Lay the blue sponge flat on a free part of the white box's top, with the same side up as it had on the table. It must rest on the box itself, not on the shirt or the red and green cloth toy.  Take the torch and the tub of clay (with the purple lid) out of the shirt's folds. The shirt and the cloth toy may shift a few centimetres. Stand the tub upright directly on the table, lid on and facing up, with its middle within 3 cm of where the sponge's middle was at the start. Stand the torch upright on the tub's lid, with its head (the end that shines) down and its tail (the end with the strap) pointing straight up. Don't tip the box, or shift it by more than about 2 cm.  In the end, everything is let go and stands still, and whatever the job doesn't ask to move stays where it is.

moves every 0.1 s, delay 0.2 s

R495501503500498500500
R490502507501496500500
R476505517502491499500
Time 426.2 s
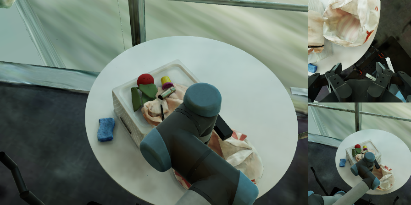C554 R524677328502600501548500412085

R463509525503486499500
R445513537504480498500
R431517546505474498500
R421520552505471498500
R415521555506468497500
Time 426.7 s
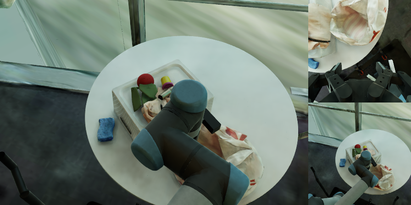C554 R516678334503600504557501418085

R412522557506467497500
R410523557506467497500
R410524558506467497500
R410525558506467497500
R412529559506467497500
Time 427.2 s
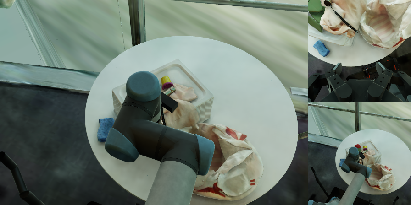C554 R492683351504599511580504440085

R414533559506468497500
R418542559506469497500
R422549558506471497500
R429558557506473496500
R435566556505475496500
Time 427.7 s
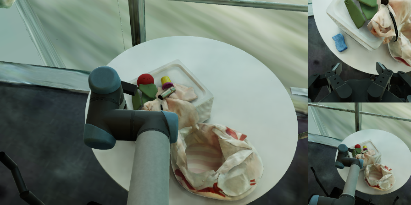C554 R466692369502598519595504470085

R445567550504478496500
R454567544504481497500
R466556534503486498500
R475545525502490498500
R484530516501494499500
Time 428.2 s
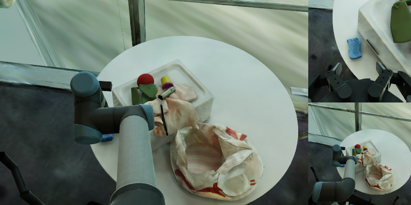C554 R448710385500597524600501495085

R491518509500496499500
R495510504
R498506501
R499504500
R499503500
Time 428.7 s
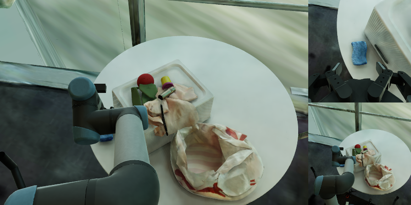C554 R443719390499597526600500502085

R499502500
hold
hold
hold
hold
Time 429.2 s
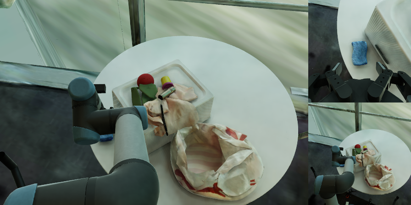C554 R443720390500597526600500502085

hold
R501506499
R501512498
R502529498
R503546497
R503564501
R503577505
R503575508
R503569510
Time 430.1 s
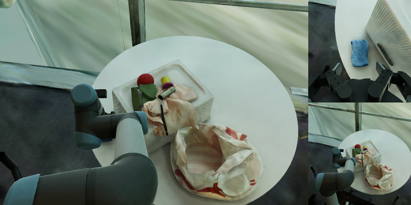C554 R443729391500597526600500502085

R503554508
R502542507
R502528504
R502517502
R502509500
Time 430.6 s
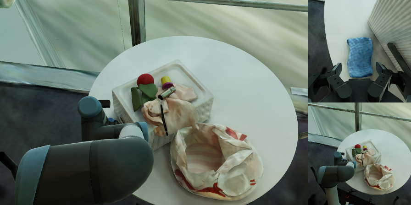C554 R443747393500597526600500503085

R502504500
R502503500500500500460
R501502499500500500460
R501502499500500500460
R501501499
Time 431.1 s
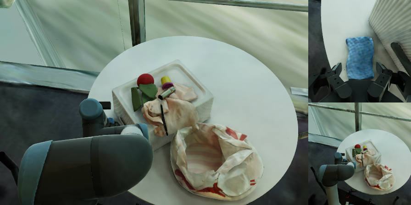C554 R443750394500597526600500503085

R501501499500500500460
R500501499500500500460
R500500500500500500460
R500500500500500500460
R500494499500500500460
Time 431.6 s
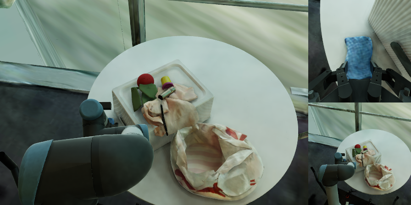C554 R444751394500597526600500503053

R500488497
R500471493
R500455489
R500434483
R500418479
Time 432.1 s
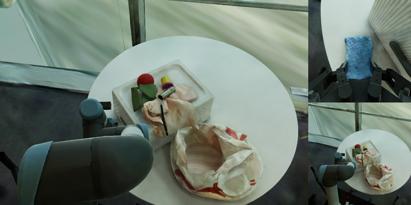C554 R444749393500597525600500503053

R501406478
R501398479500498500490
R503393485501496500490
R505390491501494500490
R514392503501491500490
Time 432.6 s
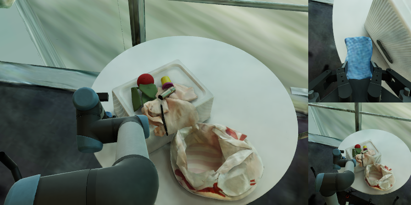C554 R444729388500597525600500502053

R523395513500488500490
R540411527500485500490
R555426539501482500490
R569449548501481501490
R578466554501481501490
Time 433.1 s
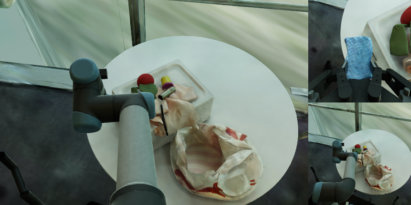C554 R450697389497597524599500513053

R583481558501481501490
R586491560501481500490
R587497561501481500490
R588500561501481500490
R588501561501481500490
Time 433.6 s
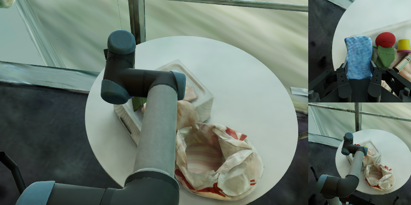C554 R472687405492597523595500532053

R588502561501481500490
R582501556501482500490
R576501552501484500490
R560501541501487500490
R546500532500490500490
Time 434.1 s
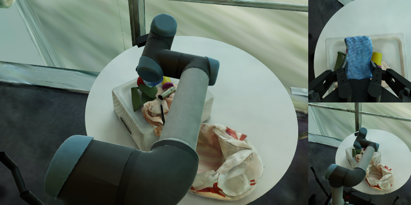C554 R498688423487597522587500550053

R530500521500494500490
R517499512500496500490
R509498507
R504498504
R502498502
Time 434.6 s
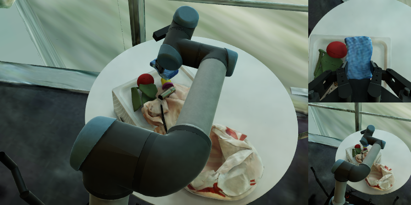C554 R511689432485597520581500558053

R501498501
R501498501
R500498501
hold
hold
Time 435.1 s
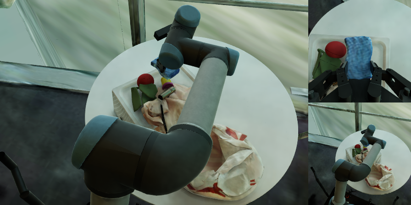C554 R511689433485597520581500559053

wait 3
R504502504
R509504508
R522511520
R535516530
R544533538
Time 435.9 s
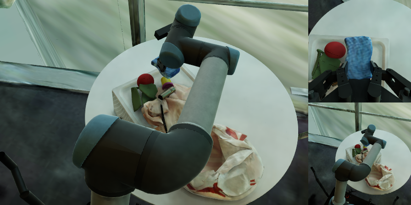C554 R512689434485597521581500559053

R549548542
R541557535
R532562526
R520553516
R512542509
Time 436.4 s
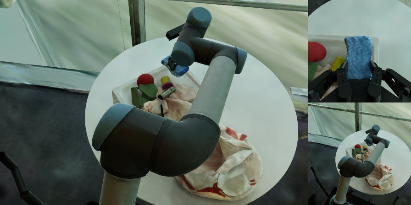C554 R524699444485597520581500559053

R506528504
R503518501
R502511500500500500523
R501507499500500500523
R501505499500500500523
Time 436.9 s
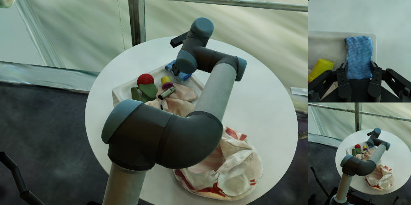C554 R527710447485597521581500559053

R501504499500500500523
R501503499500500500521
R500502499500500500506
hold
hold
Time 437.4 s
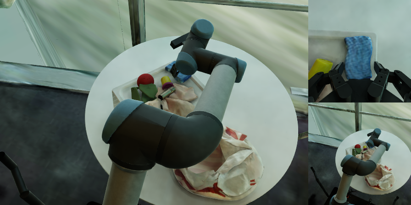C554 R528712447485597521581500559075

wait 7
R501493499
R502487498
R505471495501502501500
R507455492503504501500
R502439479509512503500
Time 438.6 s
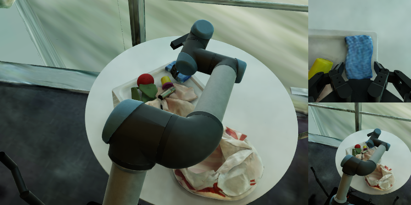C554 R528712447485597520581500559075

R497429468514519504500
R480440451519526507493
R466455437523530509493
R458473434523529509490
R455487434521528509490
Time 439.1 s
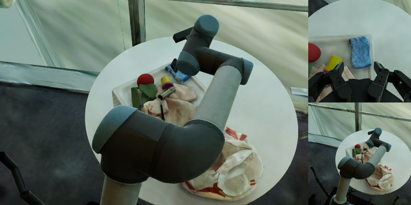C554 R527696440485594532588498547075

R462494445517522508494
R469498457513517506500
R479499471509511504500
R486499483505506502500
R492499491503503501500
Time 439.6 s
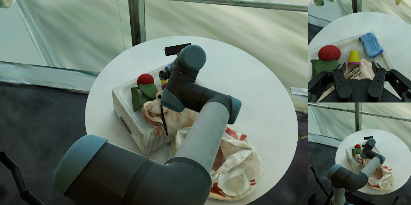C554 R516691423489584553598499522065

R495498495
R497498498
R498498499
R498499499
hold
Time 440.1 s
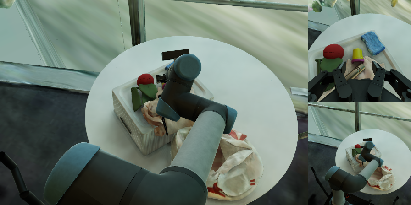C554 R514691419490582556598500518064

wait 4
R500506504
R499512508500499500500
R496529519500498500500
R493544530
R493551535500497500500
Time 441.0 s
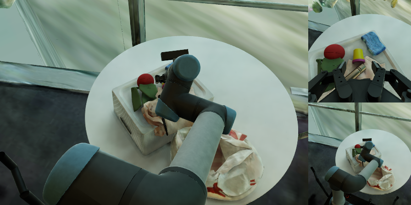C554 R513692420490582556598500518064

R492554537
R494546532
R496538526
R498526518
R499517511
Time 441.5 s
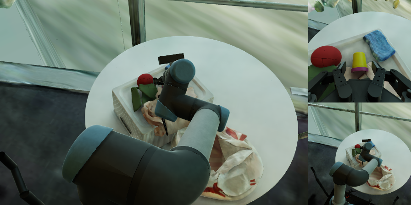C554 R511705429488582556598500521064

R500510506
R501505504
R501504503499501500460
R501503502499501500460
R501503502500501500460
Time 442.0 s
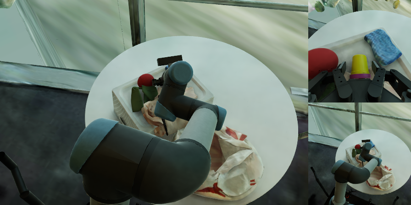C554 R510710432488582556598500521064

R501502501
R501501500500500500460
R500500500500500500460
R500500499500500500460
R500500499500500500460
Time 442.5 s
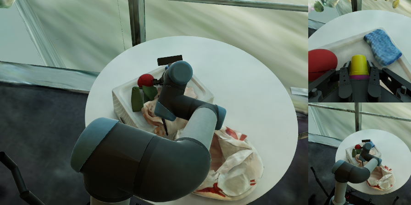C554 R510710432488582556598500520040

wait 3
R500494501
R499488503
R499469504499505504490
R499449505499511508490
R494431503499522515490
R489417500500532521490
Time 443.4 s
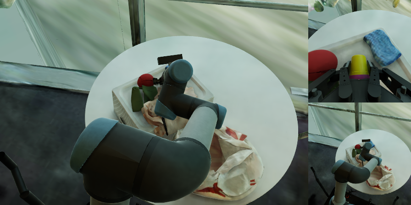C554 R510709433488582556598501519040

R479423494500539527490
R470432488500544531490
R461449482500547533490
R455463478500548535490
R451476474500549536490
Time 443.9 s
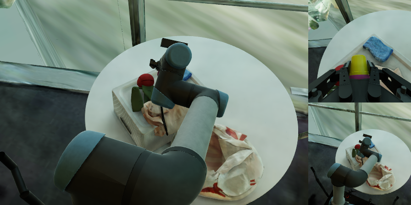C554 R507691432489581558598520491040

R448484472500549536490
R446489471500549537490
R445491470500549537490
R445493470500548538490
R445494469500548538490
